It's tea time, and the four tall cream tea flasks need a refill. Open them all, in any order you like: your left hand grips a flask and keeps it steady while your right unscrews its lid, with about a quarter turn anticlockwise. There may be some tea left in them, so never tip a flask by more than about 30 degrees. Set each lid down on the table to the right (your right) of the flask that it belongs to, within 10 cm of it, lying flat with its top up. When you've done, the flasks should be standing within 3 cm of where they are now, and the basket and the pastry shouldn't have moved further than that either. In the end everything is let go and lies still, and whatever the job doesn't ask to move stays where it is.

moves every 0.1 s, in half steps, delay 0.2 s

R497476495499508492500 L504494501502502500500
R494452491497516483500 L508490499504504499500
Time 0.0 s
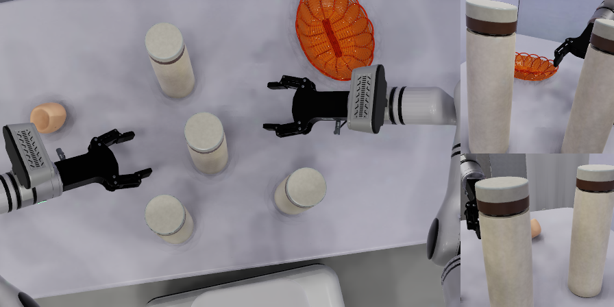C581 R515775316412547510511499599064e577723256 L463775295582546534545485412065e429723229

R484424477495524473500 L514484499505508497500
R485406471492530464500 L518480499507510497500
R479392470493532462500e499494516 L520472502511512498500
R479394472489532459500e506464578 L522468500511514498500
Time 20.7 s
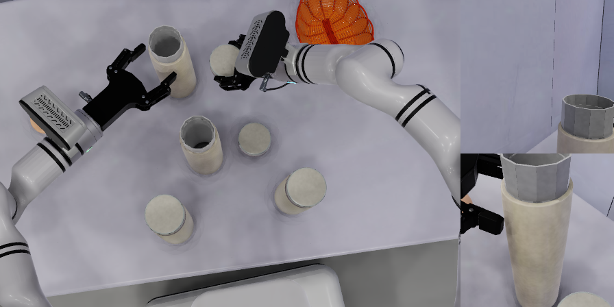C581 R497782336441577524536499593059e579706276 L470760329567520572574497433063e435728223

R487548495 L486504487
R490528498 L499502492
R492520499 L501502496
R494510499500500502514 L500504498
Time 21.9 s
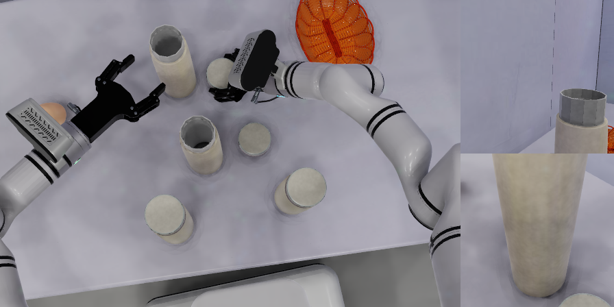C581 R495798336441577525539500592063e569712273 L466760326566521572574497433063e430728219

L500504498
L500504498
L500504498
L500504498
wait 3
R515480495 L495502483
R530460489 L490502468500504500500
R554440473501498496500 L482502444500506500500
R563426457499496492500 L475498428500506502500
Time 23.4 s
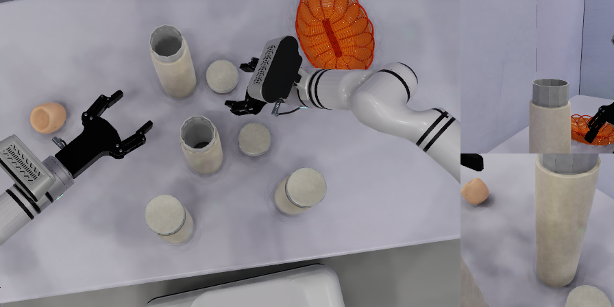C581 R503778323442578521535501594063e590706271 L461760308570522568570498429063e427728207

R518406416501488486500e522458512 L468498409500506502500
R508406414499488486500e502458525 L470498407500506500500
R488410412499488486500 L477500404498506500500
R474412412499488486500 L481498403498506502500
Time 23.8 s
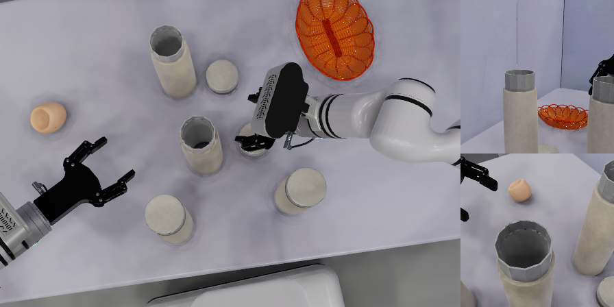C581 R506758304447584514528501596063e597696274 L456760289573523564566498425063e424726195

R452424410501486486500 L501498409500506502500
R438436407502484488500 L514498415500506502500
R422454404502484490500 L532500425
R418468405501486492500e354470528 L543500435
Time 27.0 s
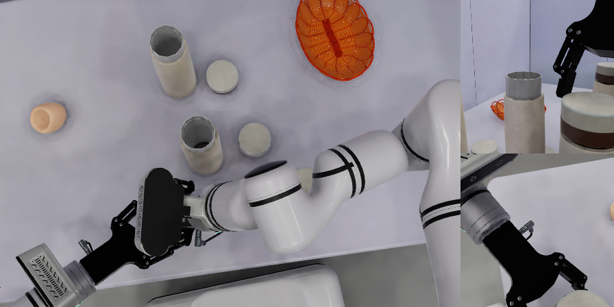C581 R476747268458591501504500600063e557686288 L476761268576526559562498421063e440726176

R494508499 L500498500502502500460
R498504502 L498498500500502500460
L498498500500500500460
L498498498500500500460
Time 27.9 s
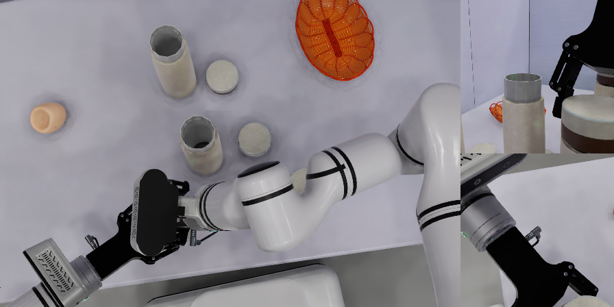C581 R475750268457590501503500600061e557688287 L478761269577526559561498421061e439726176

R502500498500468500494 L500498498
R502500498498456500494
R502500498498448500494
R502500498498446500504
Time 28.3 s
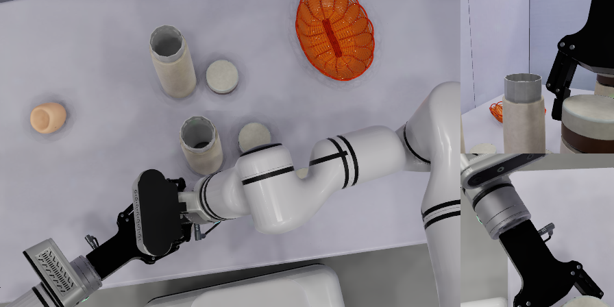C581 R475750268458590493483499598060e559687288 L478761270577526559561498421061e439726176

R504500499498446498500
R504500499500444498500
R504500499500444498500
R504500501500444498500
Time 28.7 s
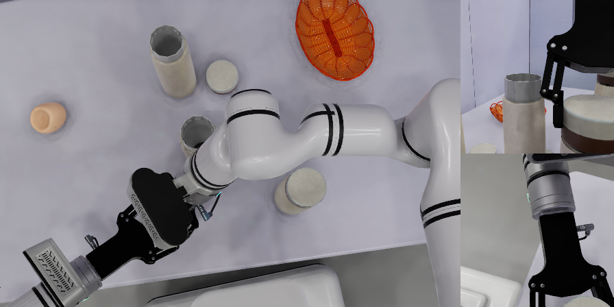C581 R475750268463590478448500585060e558686288 L478761270577526559561498421061e439726176

R504500501500444498500
R504500501501444496500
R504500503503444496500
R504500503502444498500
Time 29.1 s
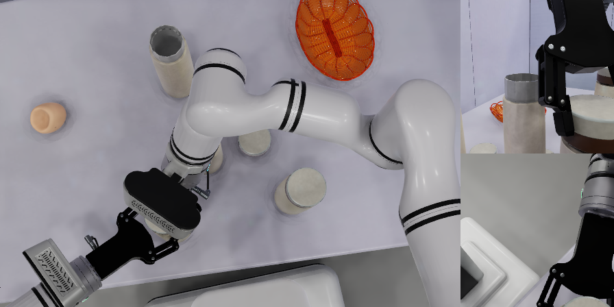C581 R475750267475590464417499555060e548682287 L478761269576526559561498421061e439726176

R504498503502456498500
R504496503503470496500
R501478504502484498500
R501462504
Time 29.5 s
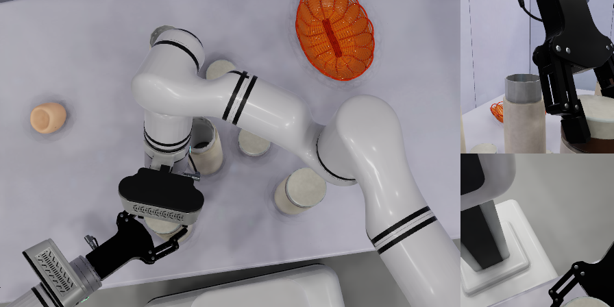C581 R476749267492590457401499516060e532676282 L478761270576526559562498421061e439726176

R501456504
R499458506
R499474506
R499490504
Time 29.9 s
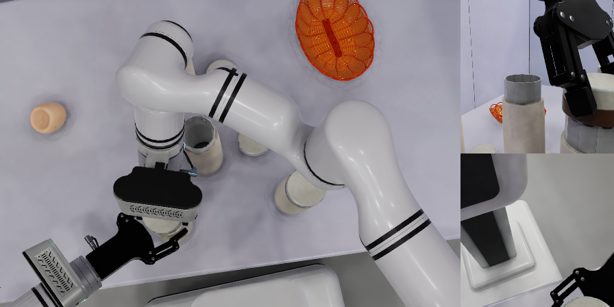C581 R476743267494590457401499512060e528672280 L478761269577526559561498421061e439726176

hold
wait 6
R526490505500506500500
R549482511500512500500
R573484526500516500500 L500500502500500500514
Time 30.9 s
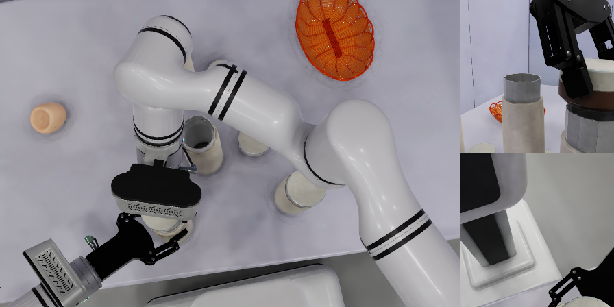C581 R477740267494590458401499513060e530671281 L478761269577526559561498421061e439726176

R586490530500520500500
R575520526500520500500 Le487492494
R558548519500520500500 Le485492493
R533588508498520500500 L494504497
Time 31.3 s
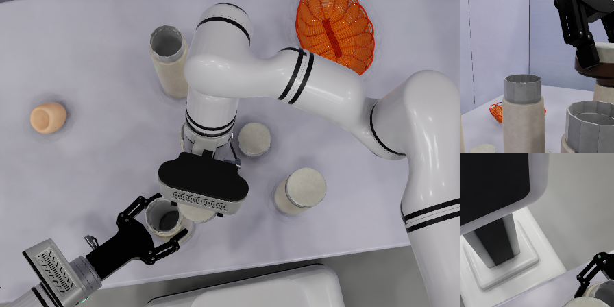C581 R489737270490591459403500522060e546673288 L478760269577526559561498421062e438726176

R520614504498522502500 L493504495
R501628494498520502500 L486504489
R492628490498520500500 L477504483
R486628487500520500500 L466504475
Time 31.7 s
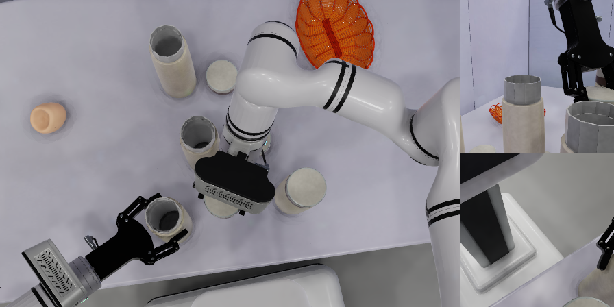C581 R497757273484591461407500538060e560687288 L477760269577526559561498421063e436724175

R488628486500522502500e508582459 L459504468
R492616486498518502500e502570458 L461504468
R496602487498512500500 L466502473
R495574493 L477502481
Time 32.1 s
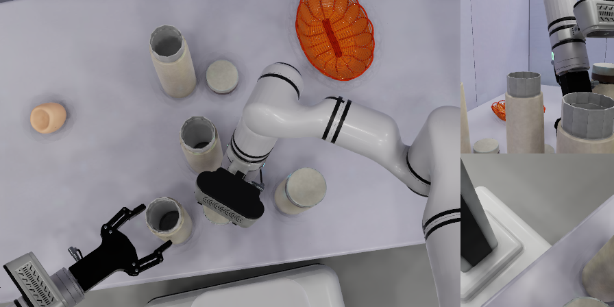C581 R496782272478591464414499551060e562701282 L471760264577526559561498421063e434723173

R495552495 L486504489
R494532497 L493504495
R497522495 L496502497
R498512498500500502514
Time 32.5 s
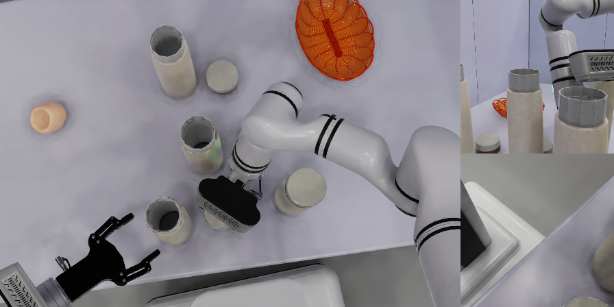C581 R495796271477591464416500554060e560708277 L467760261577526559561498421063e432721172

R498506498500500500505 L498502498
L496504497
L496504497
hold
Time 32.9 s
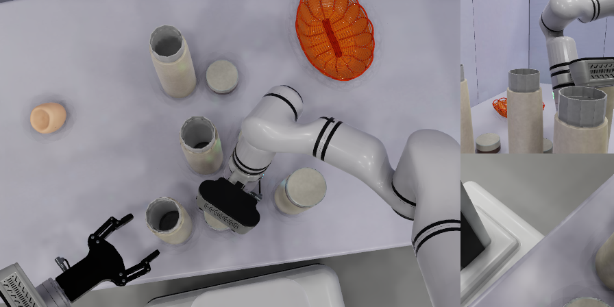C581 R495798271477590464416500555062e560709276 L467760261577526559561498421063e432721172

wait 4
R504478511 L499500484500498500500
R510456520 L498498469500496500500
R510442520504498499500 L511498453500494500500
R510440512509496496500 L522496445502494500500
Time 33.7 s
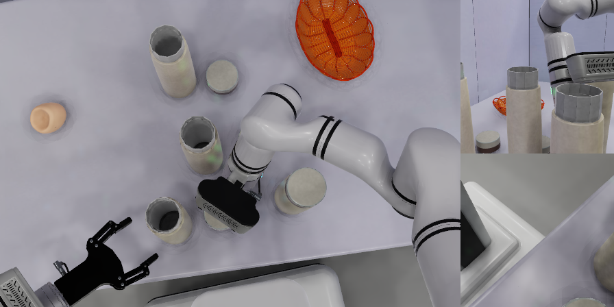C581 R495796271477590464416500554063e560707277 L466761259576526559562498421063e433720170

R504418499518496489500 L545498445500494498500
R502400490528496483500 L557498454500494498500
R508402489521498488500 L573498471
R519412497514508492500 L580498484500496500500
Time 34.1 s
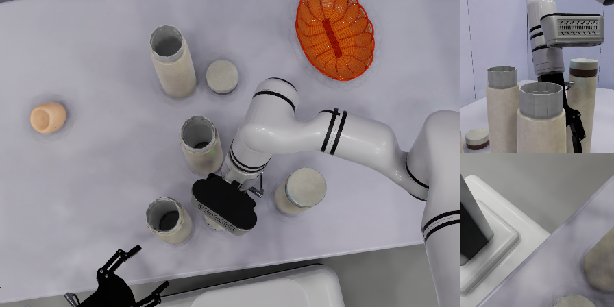C581 R496781272482594472416501555063e563701282 L472760248574526562564500423063e443717161

R538406503502528500500 L584498507
R550398503493538507500 L583498522
R568402515488546510500 L580498539502498500500
R571406513487550514500 L578500551e522502504
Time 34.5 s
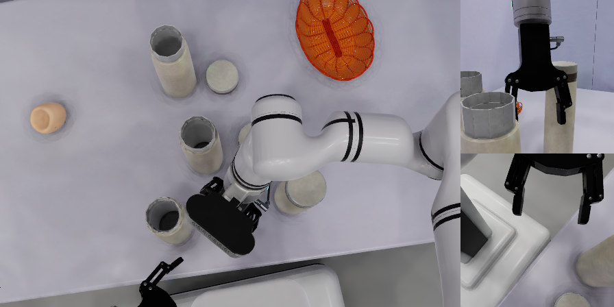C581 R500760270482596479424500565063e567692286 L489760246573526563565500424063e457714157

R584420520489552514500e627496461 L570498562e500510510
R593430523491552515500e631498441 L564500563502502502500
R606454530492554513500 L553500567
R614472533492554513500 L547494566
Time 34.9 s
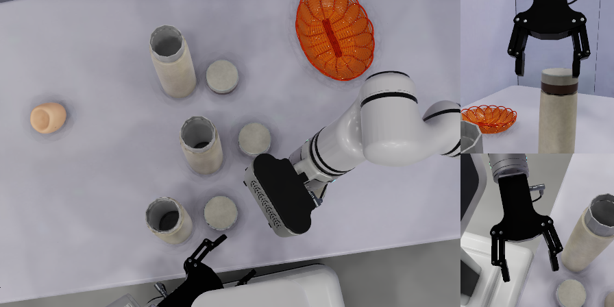C581 R514741273463591481452499588063e590689281 L505761256573527563565500424063e462716159

R593488525494542509500 L533496551504502501500e471524525
R568496515497530508500 L524496537e454520518
R534498504499516504500 L509500516
R513502498 L505498505
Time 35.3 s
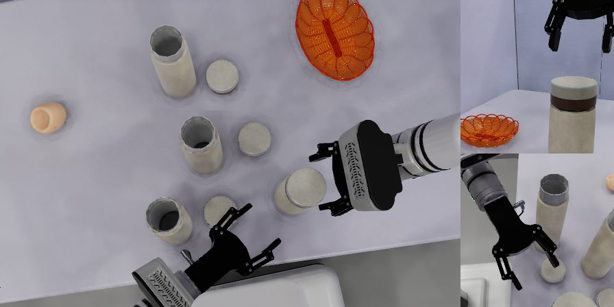C581 R533735279451587492483500599063e612689264 L513760267574526562564502423063e462721165

hold
hold
hold
hold
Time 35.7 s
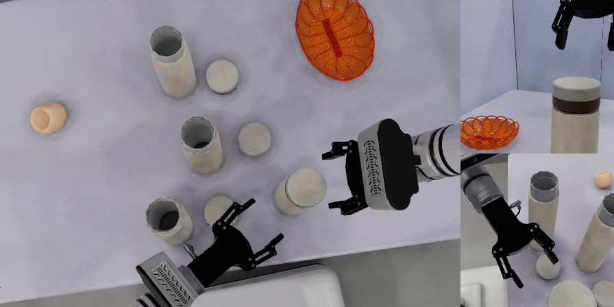C581 R535735280450586494488500599063e615690259 L514760268574526562564503423063e459722167

R494512499 L517500515
R486526497 L535500529
R478540496 L552496546e498522534
R472548495 L561496554e494526544
R472546495 L550496546
R474540497 L536494535
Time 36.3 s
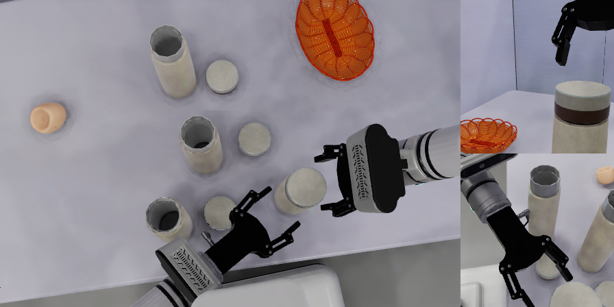C581 R533740279450586494488500599063e614693259 L521761273574527562564501423063e460724170

R480530498 L524494525e481514525
R484520497 L517496517e474512520
R490512498 L507502507502500500460
R494508499 L502502500500500500460
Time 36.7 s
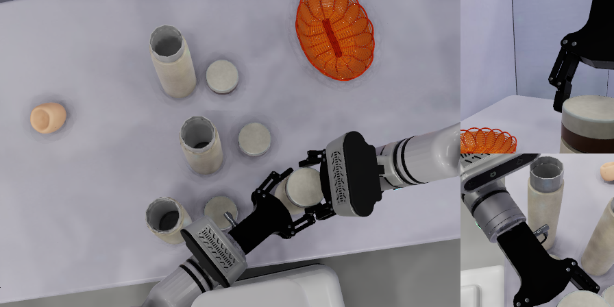C581 R528749279450586494488500599063e610699259 L529760280574526562564502423063e458728177

R496504499 L500500500500500500460e477502504
L500500498500500500460e477502504
L500500498500500500460
hold
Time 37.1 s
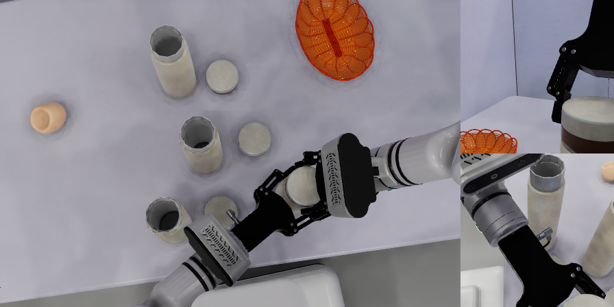C581 R527750278450586494488500599063e610700259 L530760281574526562564502423061e455729178

hold
R500502500500498500494
R500502502500498500494
R500500500498490500487
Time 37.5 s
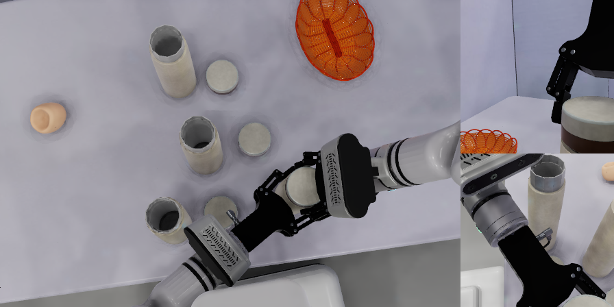C581 R527750278450586494488500599063e610700259 L530760281574526562564502423061e454729178

R500500498498482500487
R501500496500468500494
R501500494500456500494
R503500494500450498494
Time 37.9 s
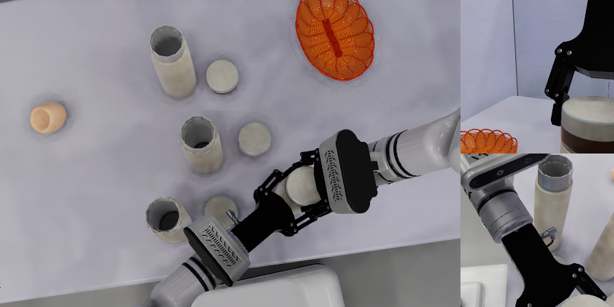C581 R527750279450586490482500598059e609700260 L530760281574526563564502423061e454729178

R503498496500446498504
R501498496500444500500
R500498498498446500500
R500498498498446498500
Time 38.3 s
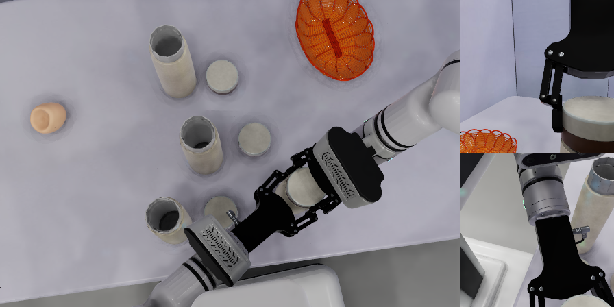C581 R527750278458586472444499583059e601696271 L530760281574526562564502423061e454729178

R500498498500446498500
R500498500502446500500
R500498500500444500500
R500498500500446498500
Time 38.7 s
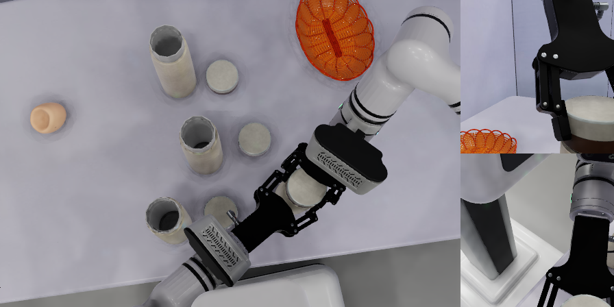C581 R528750278472586458416499554059e590692280 L530760281574526562564502423061e454729178

R500498500502446498500
R500498500502444500500
R500498502500446498500
R500496502500458498500e448464517
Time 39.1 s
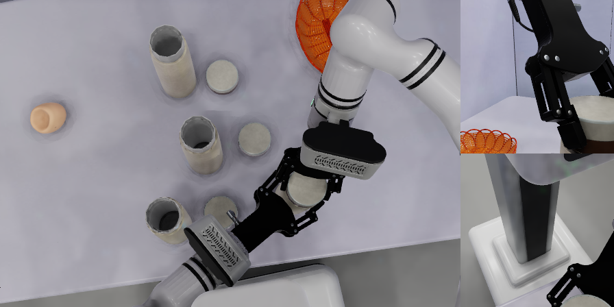C581 R528750277491586450401499516059e577688287 L530760281574526562564502423061e454729178

R500492502502468500500e467464512
R498474502502484500500
R498460502
R498456502
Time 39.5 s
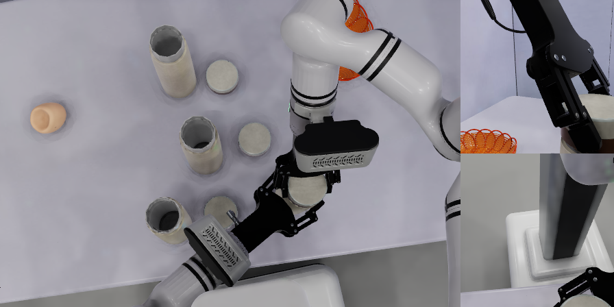C581 R529749277506586450401500488059e567682289 L530760281574526562564502423061e454729178

R498458502
R500474502e505468505
R502490500e506476503
R500496502
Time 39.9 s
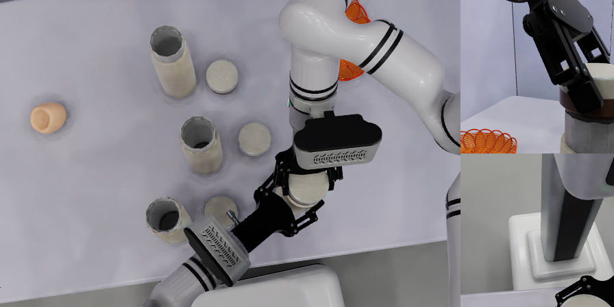C581 R528742277506586450401500488058e566678290 L530760281574526562564502423061e454729178

hold
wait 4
R520490512500508500500
R542482524500518500500
R569484535498528500500 L500500500500500500514e467504512
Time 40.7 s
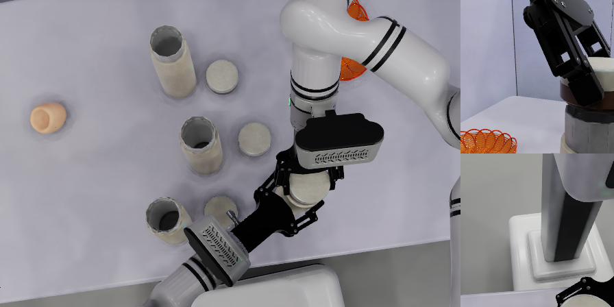C581 R528741278506587450401500487058e567675291 L530760281574526562564502423061e454729178

R582490542498534500500 Le457504514
R571520534498536498500e577488482
R553546522500534498500e565502479
R530584512500536500500 L496500499e467500512
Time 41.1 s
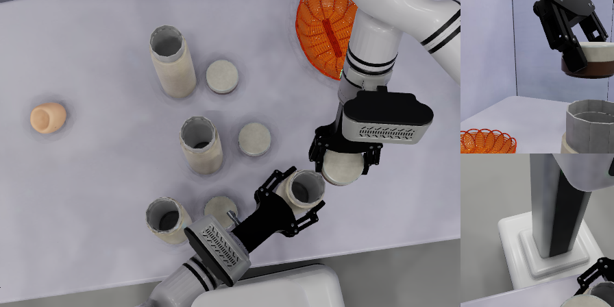C581 R541739285496586450400499507058e580674289 L530760281574526562564502423063e449729180

R522612500498538500500 L492500497e457500512
R512628488498538500500 L480502486
R505630483498536500500 L472502476
R500628480498536500500 L460502466
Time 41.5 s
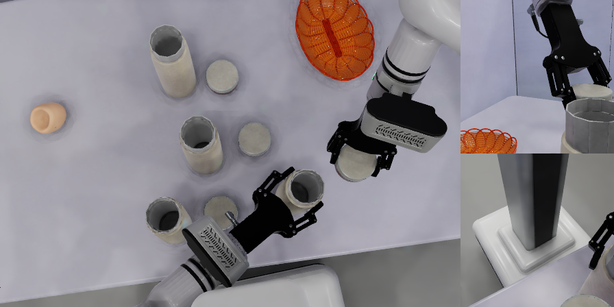C581 R547757287483587453405500533058e591680284 L529760280574525562564502423063e443729181

R498628477498538500500 L449502458e451472467
R500616480498530502500 L451506458e462470464
R501604484498522500500 L454506463
R498576489498512500500 L470502476
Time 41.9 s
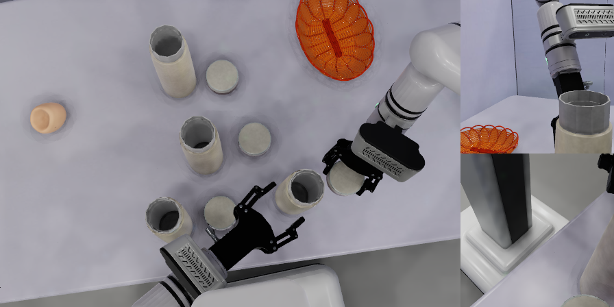C581 R547782284472587458417499555058e596693276 L521760273574525562564503423063e436725176

R498554491e478538488 L484502487
R497534495e483526493 L493500495
R498524491 L496500499
R499512496500500500514
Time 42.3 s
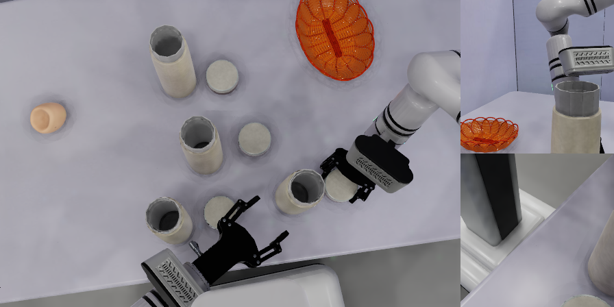C581 R548797283469586460421500561058e594702273 L516761269574526562564502423063e434722171

R498504500500500500506
hold
hold
hold
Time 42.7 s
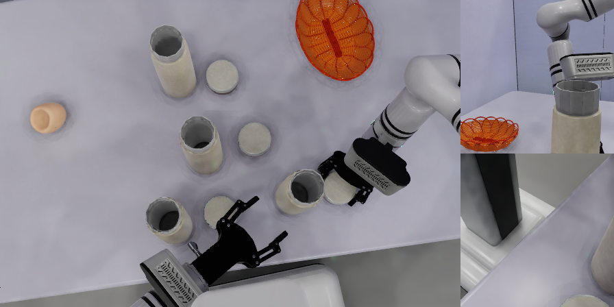C581 R547799283469586460421500561063e592703273 L516761269574526562564502423063e434722171

hold
R505484507
R511466516
R521444530
R526428535
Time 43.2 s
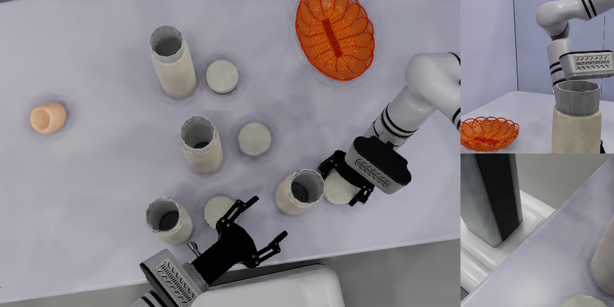C581 R548797283469586460421500561063e593702273 L515761269574526562564502423063e434722171

R525438531
R520454524
R512476512
R505492505
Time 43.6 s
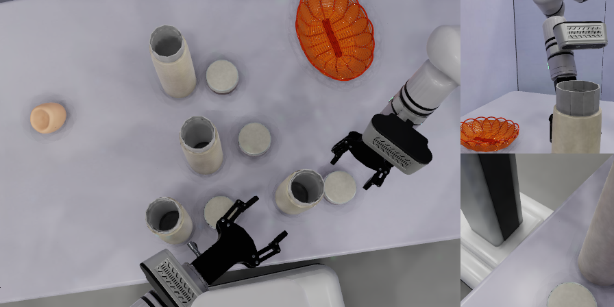C581 R552785289469586460421500561063e595696276 L515761269574526562564502423063e434722171

hold
hold
hold
hold
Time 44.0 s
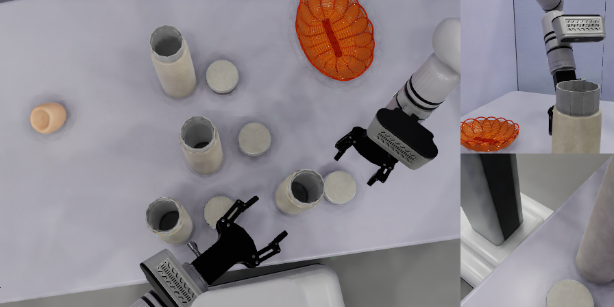C581 R553783290469586460421500561063e595694276 L515761269574526562564502423063e434722171

hold
hold
hold
hold
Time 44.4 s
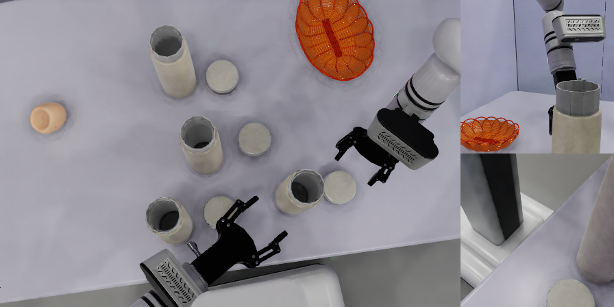C581 R553783290469586460421500561063e596694276 L515761269574526562564502423063e434722171

hold
hold
hold
hold
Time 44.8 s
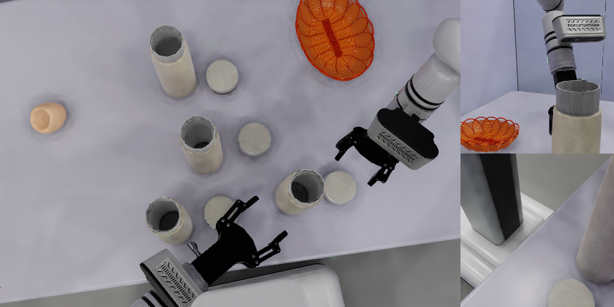C581 R553783290469586460421500561063e596694276 L515761269574526562564502423063e434722171

hold
hold
hold
hold
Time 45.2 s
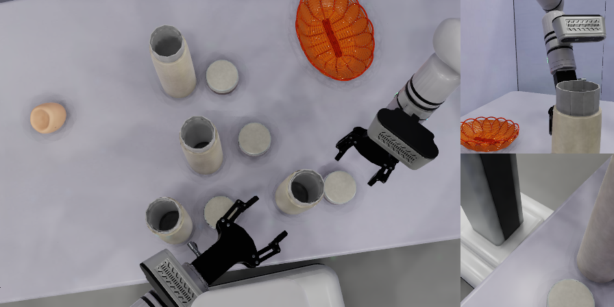C581 R553783290469586460421500561063e596694276 L515761269574526562564502423063e434722171

done
